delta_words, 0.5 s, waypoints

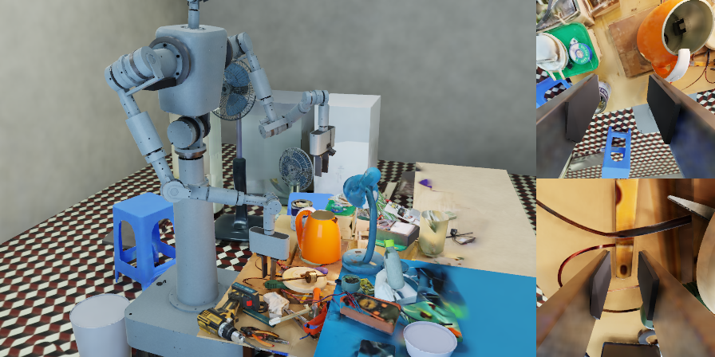R 3 982 1640, -1 100 -1, 87 0 -50, 26. L 218 675 1937, 0 100 1, -53 1 -85, 48. Camera 1017, 0 34 94, 100 0 0

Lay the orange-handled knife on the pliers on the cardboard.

R left 1 down 23 away 1 cw 1 close 1 L left 3 down 1 near 4 tipaway 0 close 1
